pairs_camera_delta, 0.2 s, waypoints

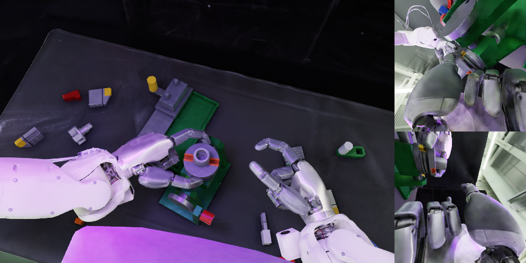R 111 52 621, -90 -44 4, -29 51 -81, 46, tips -49 -66 202, -45 -119 202, -21 -75 99, -2 -79 92, 15 -87 82. L 2 66 681, 85 34 40, 19 -91 38, 68, tips -56 60 201, -57 144 201, -20 75 102, 0 77 96, 19 83 84. Camera 796, 0 -40 -92

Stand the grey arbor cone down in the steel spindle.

R: rotation rx=+0.0 ry=+0.0 rz=+0.0 grip=+2 thumb thumb_x=+0 thumb_y=+0 thumb_z=+0 index index_x=+0 index_y=+1 index_z=+0 little little_x=+0 little_y=+0 little_z=+0 | L: position x=+0 y=-1 z=+1 rotation rx=+0.0 ry=+2.9 rz=+6.8 grip=-43 thumb thumb_x=+0 thumb_y=+0 thumb_z=+0 index index_x=+0 index_y=+0 index_z=+0 middle middle_x=+0 middle_y=+0 middle_z=+0 ring ring_x=+0 ring_y=+0 ring_z=+0
